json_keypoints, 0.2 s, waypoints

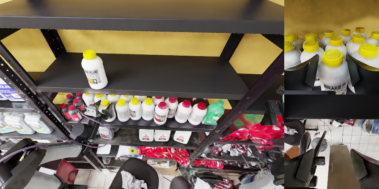R 275 -563 195, 46 1 -89, 1 -100 -1, 87. L 391 238 142, 92 -19 33, -19 -98 -2, 67. Camera -49 9 703, 68 3 -74, 5 -100 0
{"right": {"points": [219.7, -564.7, 301.9, 274.4, -509.9, 195.7, 275.2, -616.9, 194.9]}, "left": {"points": [280.3, 260.4, 102.3, 382.8, 194.9, 141.1, 399.7, 280.2, 142.8]}}

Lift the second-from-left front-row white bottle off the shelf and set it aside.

{"right": {"points": [219.6, -564.6, 301.9, 274.3, -509.8, 195.8, 275.1, -616.8, 194.9]}, "left": {"points": [284.3, 258.7, 104.7, 386.0, 194.1, 146.5, 402.8, 278.8, 147.3]}}
